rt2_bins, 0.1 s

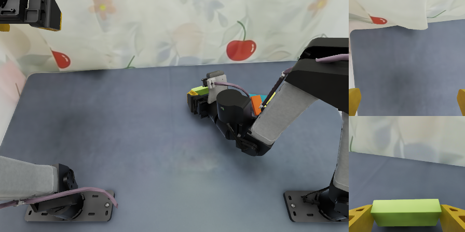R 327 -26 45, 91 34 -24, 34 -94 -1, 61. L 279 350 301, 48 -2 -88, -2 -100 1, 94. Camera -100 59 542, 56 0 -83, 0 -100 0

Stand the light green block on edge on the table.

0 128 128 128 128 128 128 107 128 128 128 128 128 128 0
